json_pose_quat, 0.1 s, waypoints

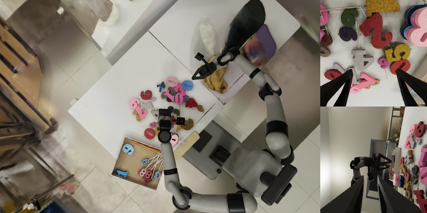R 511 -213 172, 32 93 19, 12 16 -98, 24. L 495 81 118, 1 3 -100, -56 83 2, 75. Camera 517 95 1366, 3 -5 -100, -78 -63 0
{"right": {"position": [0.511, -0.213, 0.172], "rotation": [0.757, -0.630, 0.089, -0.150], "gripper": 0.024}, "left": {"position": [0.495, 0.081, 0.118], "rotation": [0.009, -0.294, 0.956, 0.013], "gripper": 0.075}}

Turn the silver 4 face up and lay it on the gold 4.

{"done": true}
